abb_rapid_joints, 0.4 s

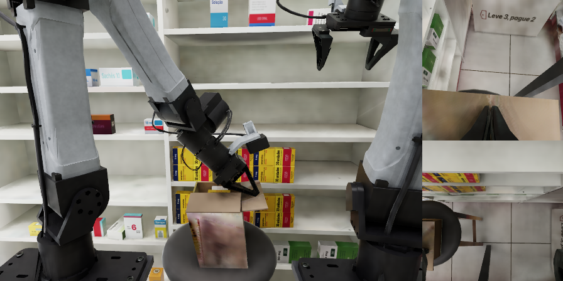R joints -13 78 98 -85 -7 -12, 274 -252 401, 44 2 -90, 2 -100 -1, 98. L joints -36 91 36 -3 35 37, 207 -63 142, 1 -73 -69, -100 -7 6, 3. Camera -278 -8 368, 97 6 -24, 6 -100 -1
T_ROB_R: MoveAbsJ [-12.9,77.6,97.6,-84.5,-6.7,-12.4], vmax, fine, tool0;
T_ROB_R: g_MoveTo 98.2;
T_ROB_L: MoveAbsJ [-36.3,90.6,36.1,-2.9,35.4,37.3], vmax, fine, tool0;
T_ROB_L: g_MoveTo 2.7;

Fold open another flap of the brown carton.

T_ROB_L: MoveAbsJ [-28.1,88.8,52.0,-39.4,40.8,53.7], vmax, fine, tool0;
